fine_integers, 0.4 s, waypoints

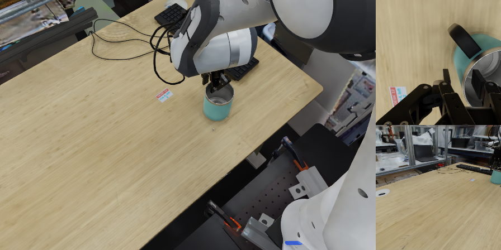R 472 -102 100, 0 0 -100, -100 0 0, 34. Camera 117 286 842, 35 -29 -89, -64 -77 0
47245,-10210,9967,22204,-22199,-19,3363

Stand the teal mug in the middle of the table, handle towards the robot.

47128,-10161,10019,22204,-22199,-19,18
